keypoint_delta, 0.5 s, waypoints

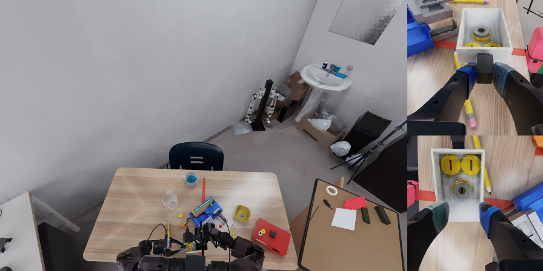R -25 1131 245, -31 95 -1, -8 -1 100, 30. L -105 1170 230, 96 25 8, 8 0 -100, 16. Camera 1238, 1 74 67, 100 -1 0

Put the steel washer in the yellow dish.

R499507496500500500500501491 L500500500499500516502499484
